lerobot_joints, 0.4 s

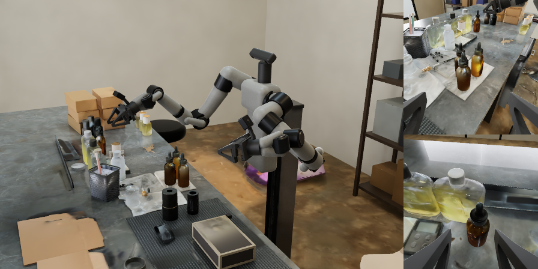R joints -24 8 1 -113 19 68 -1, 695 -154 142, 88 20 -43, 22 -98 -1, 47. L joints 23 52 75 -116 49 39 -92, 400 409 189, 59 -78 -22, -80 -60 0, 88. Torso joints 709. Base. Camera 1011 1698 758, -35 -87 -34, -93 37 0
{"right_j1.pos": -24.3, "right_j2.pos": 7.7, "right_j3.pos": 0.8, "right_j4.pos": -112.5, "right_j5.pos": 19.4, "right_j6.pos": 68.1, "right_j7.pos": -0.9, "right_grip.pos": 52, "left_j1.pos": 23.0, "left_j2.pos": 52.2, "left_j3.pos": 74.8, "left_j4.pos": -115.8, "left_j5.pos": 49.4, "left_j6.pos": 38.8, "left_j7.pos": -92.1, "left_grip.pos": 98, "t1.pos": 708.6, "forward.pos": 0.0, "left.pos": 0.0, "turn_left.pos": 0.0}

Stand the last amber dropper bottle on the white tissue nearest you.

{"right_j1.pos": -24.9, "right_j2.pos": 8.2, "right_j3.pos": 1.2, "right_j4.pos": -111.9, "right_j5.pos": 19.4, "right_j6.pos": 67.8, "right_j7.pos": -1.4, "right_grip.pos": 53, "left_j1.pos": 23.0, "left_j2.pos": 52.2, "left_j3.pos": 74.8, "left_j4.pos": -115.8, "left_j5.pos": 49.4, "left_j6.pos": 38.8, "left_j7.pos": -92.1, "left_grip.pos": 100, "t1.pos": 708.6, "forward.pos": 0.0, "left.pos": 0.0, "turn_left.pos": 0.0}
